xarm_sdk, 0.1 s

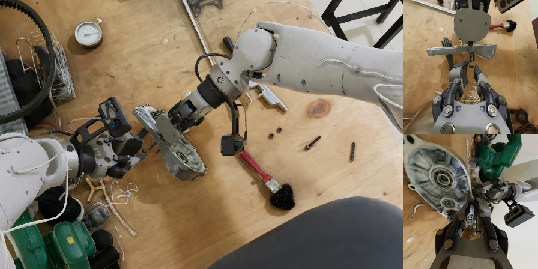R 445 -14 110, -15 89 -44, -13 42 90, 8. L 435 49 96, -10 -77 -63, -97 -6 23, 10. Camera 194 28 1017, 23 -11 -97, -44 -90 0
right.set_servo_cartesian([444.5, -13.8, 110.2, 116.1, 3.0, -168.7])
right.set_gripper_position(59)
left.set_servo_cartesian([435.0, 48.7, 95.6, 160.2, -48.2, -71.5])
left.set_gripper_position(70)

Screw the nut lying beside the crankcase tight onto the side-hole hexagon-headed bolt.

right.set_servo_cartesian([443.3, -15.7, 107.1, 116.5, 2.6, -168.7])
right.set_gripper_position(0)
left.set_servo_cartesian([435.0, 49.1, 88.1, 158.6, -49.4, -70.8])
left.set_gripper_position(0)
